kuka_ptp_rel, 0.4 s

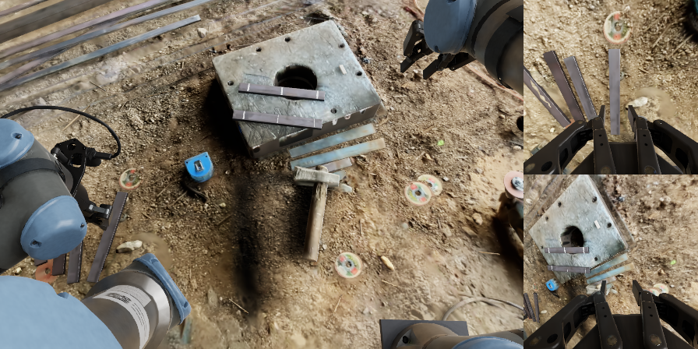R joints -81 -97 -108 -61 105 15, 527 -284 187, 3 26 -97, -11 -96 -26, 44. L joints -51 -76 -153 -44 93 46, 255 359 23, -9 1 -100, -13 -99 0, 38. Camera 74 0 748, 38 2 -93, 2 -100 -1

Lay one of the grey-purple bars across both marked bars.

R: GRIP(44.4)
L: PTP_REL {A1 -0.88, A2 -15.83, A3 -0.82, A4 15.24, A5 -0.95, A6 -2.02}
L: GRIP(38.4)
